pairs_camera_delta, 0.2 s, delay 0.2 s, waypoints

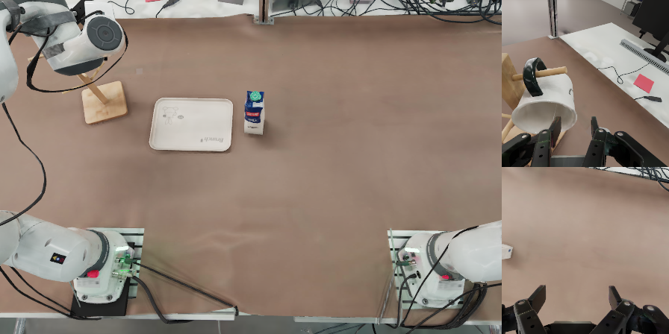R 478 -405 721, -3 32 95, 98 -17 9, 85. L -469 -390 943, -45 -29 85, 64 -76 8, 44. Camera 1037, -2 -33 -94

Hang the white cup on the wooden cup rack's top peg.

R: grip=-1 | L: position x=+13 y=+22 z=-20 rotation rx=-0.2 ry=-0.6 rz=-0.4 grip=+1
